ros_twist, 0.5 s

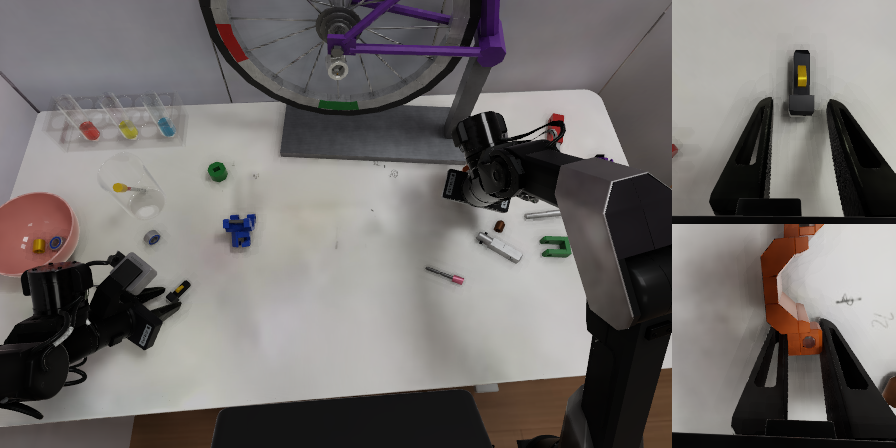R 437 -268 19, 36 -10 -93, -33 -95 -2, 18. L 281 263 23, 49 -41 -76, -65 -76 0, 36. Camera 87 -3 696, 42 -3 -91, -7 -100 0

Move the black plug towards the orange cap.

right_twist: {linear: {x: 0.001, y: 0.000, z: 0.000}, angular: {x: 0.00, y: 0.00, z: 0.00}}
right_gripper: {position: 0.000}
left_twist: {linear: {x: 0.007, y: -0.006, z: -0.011}, angular: {x: 0.00, y: -0.01, z: 0.00}}
left_gripper: {position: 0.030}
